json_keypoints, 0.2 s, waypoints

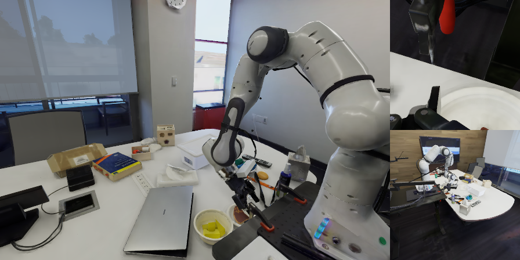R 262 -25 75, -70 -25 -67, -34 94 1, 88. Camera -87 580 657, 74 -57 -35, -60 -80 3
{"arm": {"points": [345.6, 5.3, 155.9, 280.7, -75.4, 74.8, 243.6, 25.8, 75.4]}}

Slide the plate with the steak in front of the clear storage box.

{"arm": {"points": [325.7, -4.5, 125.8, 260.6, -85.4, 45.0, 223.8, 15.8, 45.2]}}
